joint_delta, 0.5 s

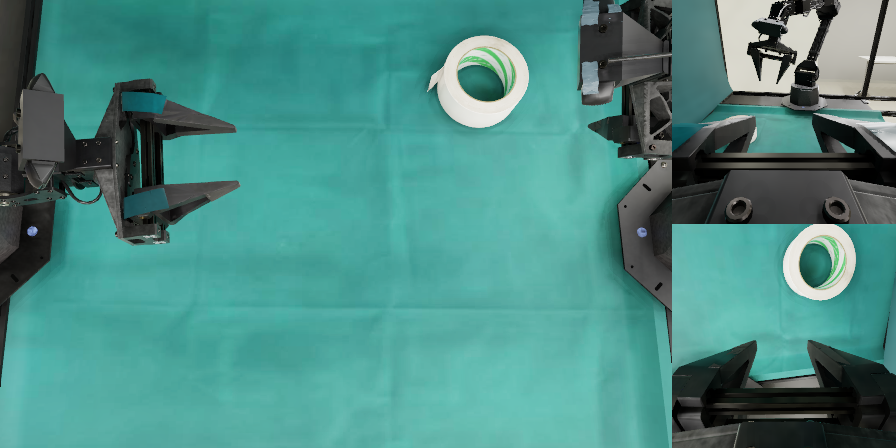R joints -34 -35 47 -1 62 -32, 123 -277 173, 16 23 -96, 99 -2 16, 51. L joints 4 -22 70 0 -49 -1, 35 114 229, 10 -99 1, -99 -10 1, 51. Camera -141 15 773, 20 -1 -98, 1 -100 2

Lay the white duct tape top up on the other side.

R499470509505510507501 L500500500500500500501
